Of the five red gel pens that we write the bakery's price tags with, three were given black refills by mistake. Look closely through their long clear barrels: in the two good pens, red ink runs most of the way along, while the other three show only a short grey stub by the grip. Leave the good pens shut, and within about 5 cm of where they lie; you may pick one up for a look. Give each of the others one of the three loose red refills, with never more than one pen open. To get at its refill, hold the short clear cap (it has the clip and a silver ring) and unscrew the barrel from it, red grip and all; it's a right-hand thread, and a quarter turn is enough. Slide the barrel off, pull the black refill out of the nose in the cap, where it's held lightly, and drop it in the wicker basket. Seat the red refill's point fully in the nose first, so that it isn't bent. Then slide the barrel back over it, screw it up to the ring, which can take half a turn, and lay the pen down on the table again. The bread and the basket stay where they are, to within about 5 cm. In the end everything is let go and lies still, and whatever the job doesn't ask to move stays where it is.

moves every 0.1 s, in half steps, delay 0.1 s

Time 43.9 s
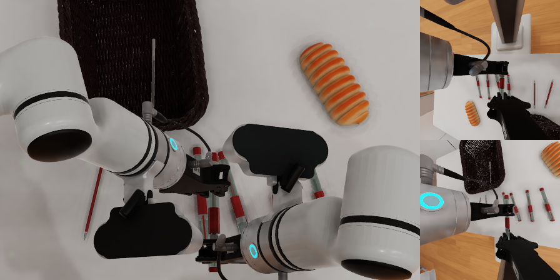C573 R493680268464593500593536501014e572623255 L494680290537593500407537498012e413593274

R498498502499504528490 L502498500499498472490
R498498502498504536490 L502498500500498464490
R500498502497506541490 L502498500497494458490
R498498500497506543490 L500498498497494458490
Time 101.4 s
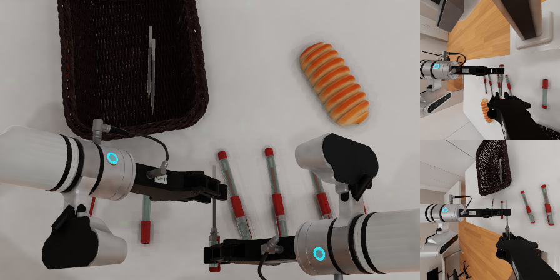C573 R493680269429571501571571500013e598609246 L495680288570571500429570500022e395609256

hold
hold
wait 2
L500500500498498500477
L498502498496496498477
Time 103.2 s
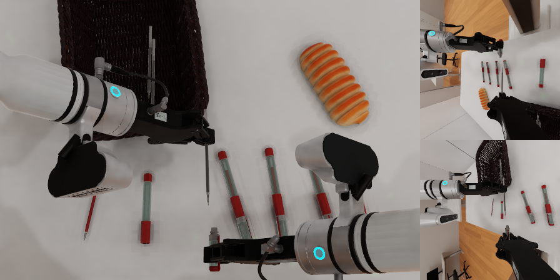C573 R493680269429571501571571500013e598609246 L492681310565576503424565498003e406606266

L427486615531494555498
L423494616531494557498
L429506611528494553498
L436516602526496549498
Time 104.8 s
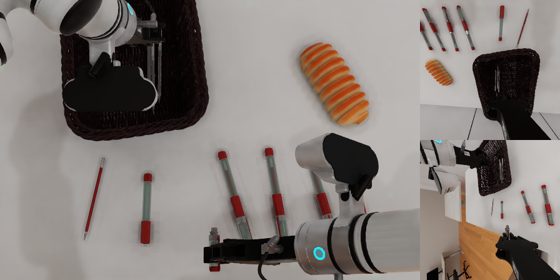C573 R493680269429571501571571500013e598609246 L467683343509595531400508503016e426590279

L456488398481508506500
L448488387479510509500
L448488387479510509500
L450496385479510509500
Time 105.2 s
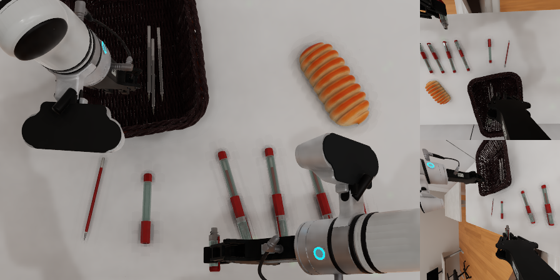C573 R493680269429571501571571500013e598609246 L460681323506598517400504509016e415586276

L448506387481508508500
L457538404483508506500
L462564420485506506500
L476586448490504503500
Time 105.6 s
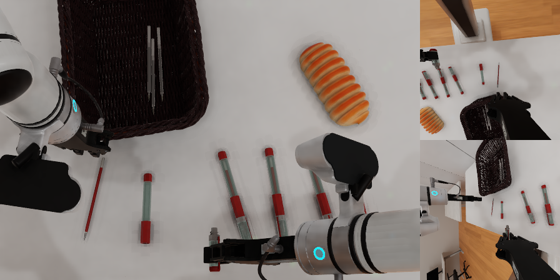C573 R493680269429571501571571500013e598609246 L451685303501600504401501515016e407585273

L490598469494502501500
L496582486
L503560492
L504530498
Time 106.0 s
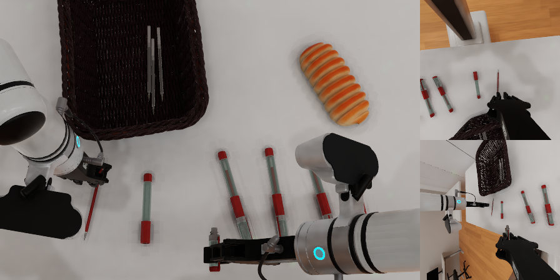C573 R493680269429571501571571500013e598609246 L448702298500600501401500516016e408594272

L501512494
L502502496
hold
hold
hold
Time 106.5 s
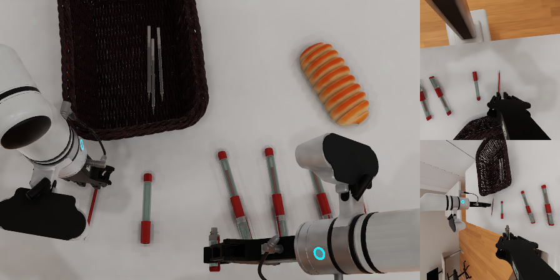C573 R493680269429571501571571500013e598609246 L448704298500600500401500516016e408596272

hold
hold
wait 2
L500518500
L500534500
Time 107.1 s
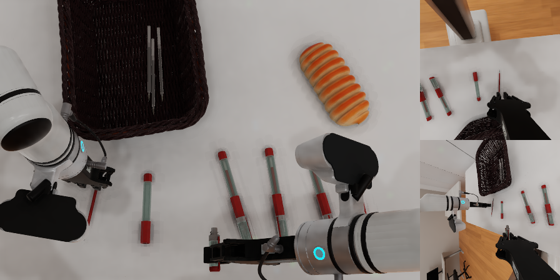C573 R493680269429571501571571500013e598609246 L448705297501600500401500516016e409597272

L500540498
L502538500
L502526500498500500493
L502514498498500500493
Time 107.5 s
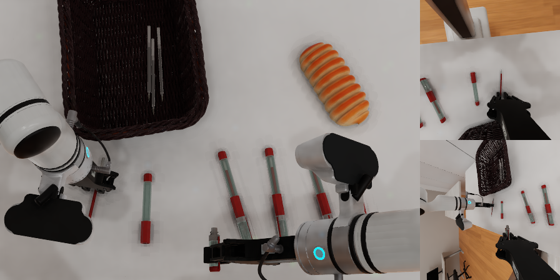C573 R493680269429571501571571500013e598609246 L448712298500600500401500516014e411601271

L500506500
L502506500
L502506500500500500493
L504506498500502500494
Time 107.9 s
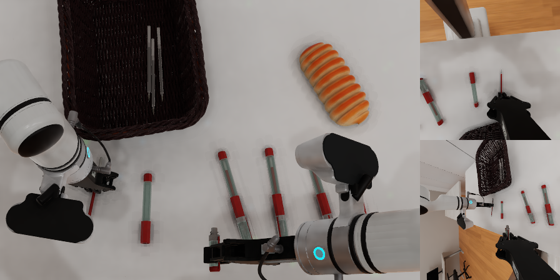C573 R493680269429571501571571500014e598609246 L448713298500600500401500516005e411602271

L502502498
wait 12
L503474492
L505444487
L519404494501498490498
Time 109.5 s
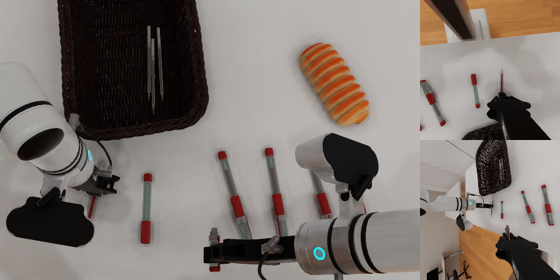C573 R493680269429571501571571500014e598609246 L449710296500600499401500516003e410600271

L536380496500496480498
L567392508498492464498
L593412519496488452498
L612442527495484444498
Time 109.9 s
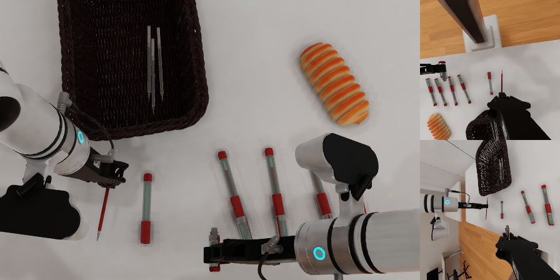C573 R493680269429571501571571500014e598609246 L461689295520598498403520513003e403592269

L619464532495482440498
L616478525493484440498
L609480515491486445498
L580486499491488461498
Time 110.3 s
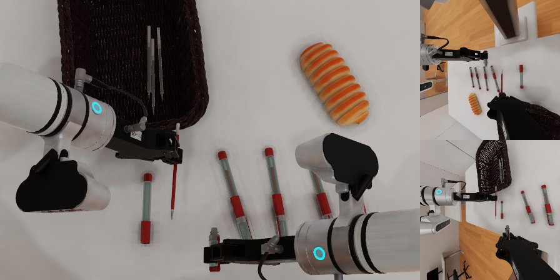C573 R493680269429571501571571500014e598609246 L484681301558581499419558503003e400600265

L556492483495490472498
L529496487498496486498
L509498495
hold
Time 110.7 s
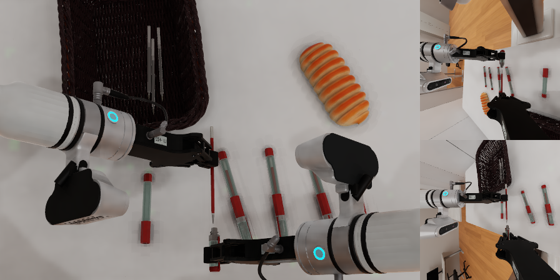C573 R493680269429571501571571500014e598609246 L494680299571571500429571497003e400609261

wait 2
L502500500
L502502498
L502502496
L501502494
L499502490
L499502490
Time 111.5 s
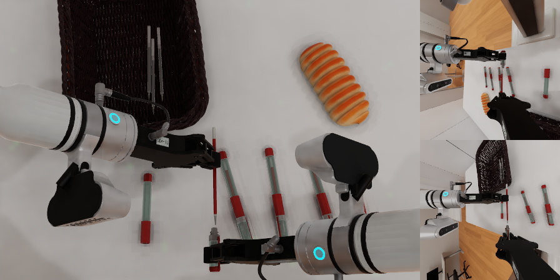C573 R493680269429571501571571500014e598609246 L495680299571570500430571498003e400609261

L497502488
L496502486
L497502488
L497502490
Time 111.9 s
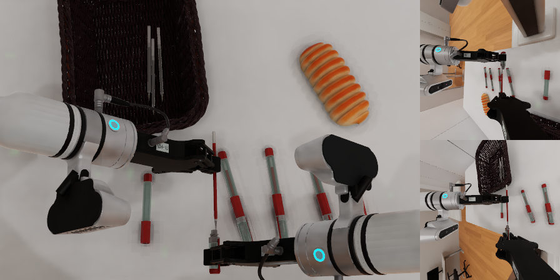C573 R493680268429571500571571500014e598609246 L495679297571570501430571498003e399609260

L499502492
L499502492
L499502492
L499504492
L499502492
L499502492
L499502492
L499502494
L499502494
L499502494
L499502494
L500502502
L499502510
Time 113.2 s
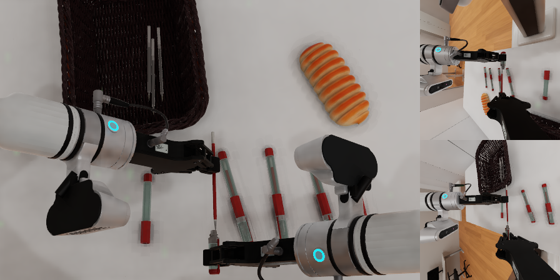C573 R493680268429571500571571500014e598609246 L494680297571571500430571497003e399609260

L500502518
R499500490 L499500528502500498498
R499500492 L499498522
R499500492 L498498518
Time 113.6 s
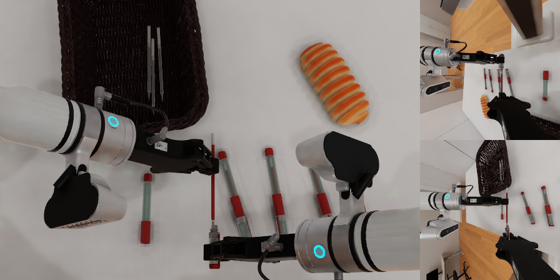C573 R493680269429570501570571500014e598609246 L494680297571570497430571497003e401609261

R500500496 L500498514
L500498514
L500498514
L501498512
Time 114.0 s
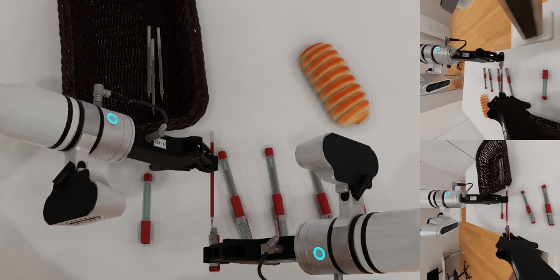C573 R493680269429571501571571500014e598609246 L494681298571570498430571497003e401609261

L501498508
hold
hold
hold
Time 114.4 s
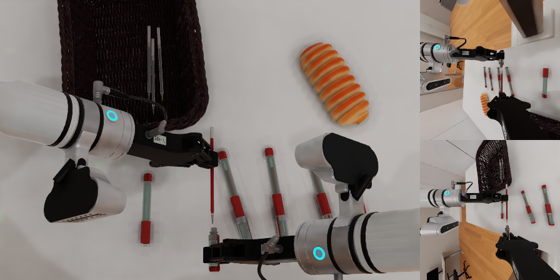C573 R493680269429571501571571500014e598609246 L494680299571570499430571498003e401609261

L502498498
L501496494502500500498
L501498490
L495502489
L497502488
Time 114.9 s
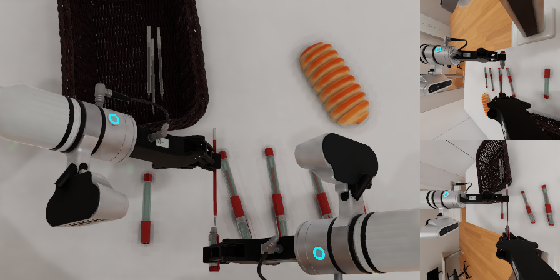C573 R493680269429571501571571500014e598609246 L495679298572570499430572499003e400609261

L496502486
L497502490
L496502496
L496502500
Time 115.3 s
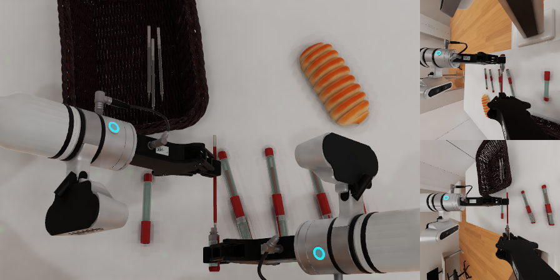C573 R493680269429571501571571500014e598609246 L495679296572570499430572499003e399609260

L496502498
L496502498
L496502500
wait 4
L500500496
L499500494
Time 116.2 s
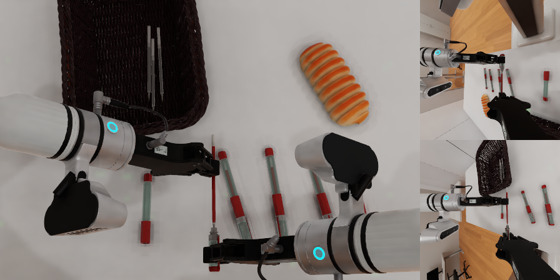C573 R493680269429571501571571500014e598609246 L494680296571570499430571498003e399609259

L499500490
L499500488
L500500480
L501500474
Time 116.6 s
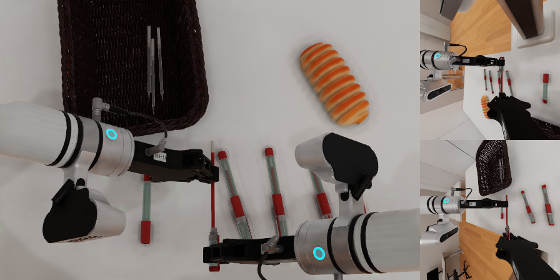C573 R493680269429571501571571500014e598609246 L494680294571570499430571498003e398609258

L500500470
L500500470
L499500476
L499500478
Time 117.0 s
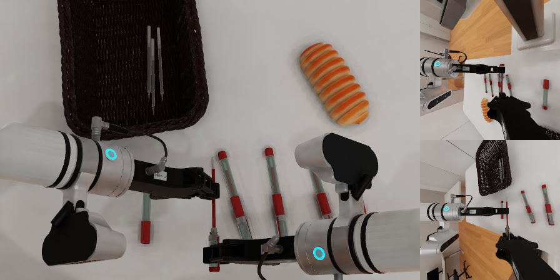C573 R493680269429571501571571500014e598609246 L494680288571570499430571498003e395609256

L498500486
L499500490
L499500494
L500500496
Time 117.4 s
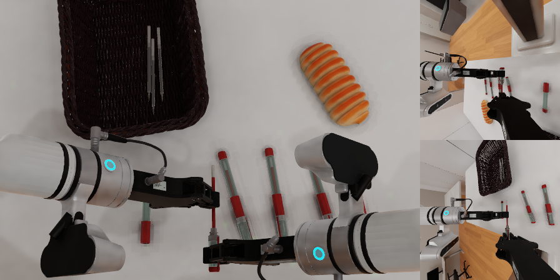C573 R493680269429570500570571500014e598609246 L494679286572570500430571498003e394609255

hold
hold
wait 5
L500500498500500500521
L500500498500500500521
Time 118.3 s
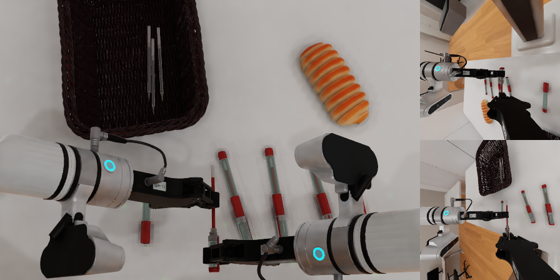C573 R493680268429570500570571500014e598609246 L494679286571570500430571498003e394609255

L480484502500500502516
L461466509500498504500
L441474513503498526500
L431490516503500546500
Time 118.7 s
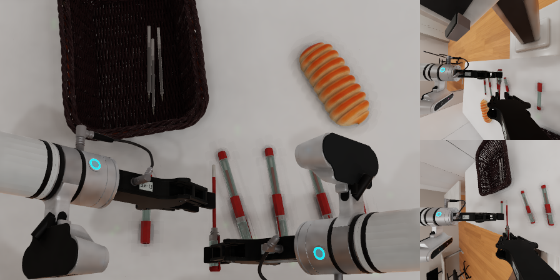C573 R493680269429571501571571500014e598609246 L489677285568573498427568496023e392603256

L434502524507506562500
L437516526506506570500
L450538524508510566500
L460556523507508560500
